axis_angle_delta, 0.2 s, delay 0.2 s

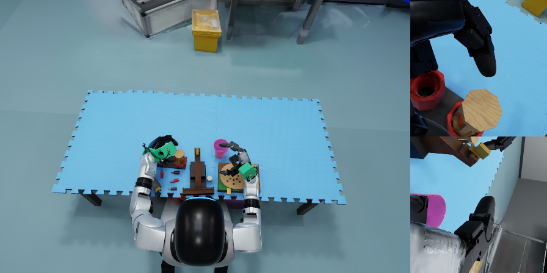R 332 -81 182, 5 99 -12, 89 1 45, 95, tips -4 29 126, -6 139 120, -42 46 51. L 390 117 114, -2 -73 -68, -100 8 -6, 70, tips -10 -47 130, -12 -127 126, -46 -48 60. Camera -132 -2 1105, 52 -1 -85, 1 -100 2

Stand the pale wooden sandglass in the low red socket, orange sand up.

right position: 0.0 0.0 0.0; rotation: 0.94 0.03 -0.34 0.3
left position: 0.5 -0.8 -0.7; rotation: 0.57 0.82 0.03 3.3; gripper: 6.7; thumb: 0.0 0.1 0.0; index: 0.0 -0.1 0.0
